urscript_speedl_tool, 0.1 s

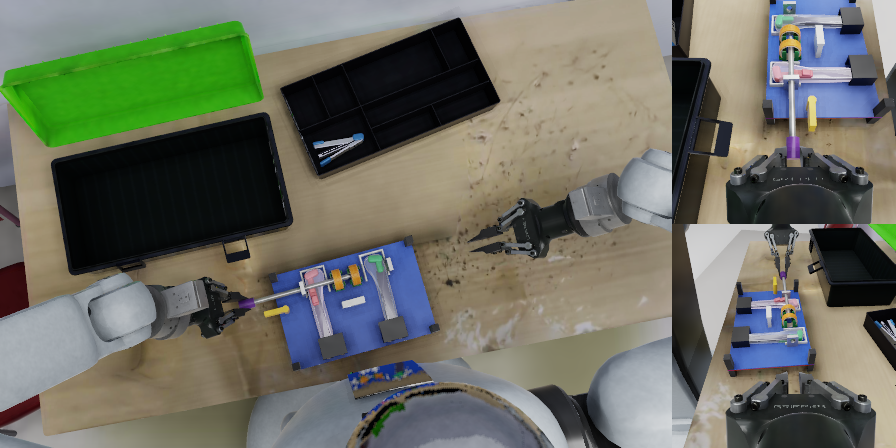R 218 1214 215, -73 67 -14, -19 0 98, 13. L -150 1297 130, 49 86 13, 26 0 -96, 16. Camera 1343, 0 98 20, 100 0 0

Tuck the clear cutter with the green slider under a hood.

speedl(in_tool([0.000, 0.000, 0.000, 0.00, 0.00, 0.00]), a=5) # right
rq_move(224) # right
speedl(in_tool([0.050, 0.002, 0.029, 0.00, 0.00, 0.00]), a=5) # left
rq_move(255) # left
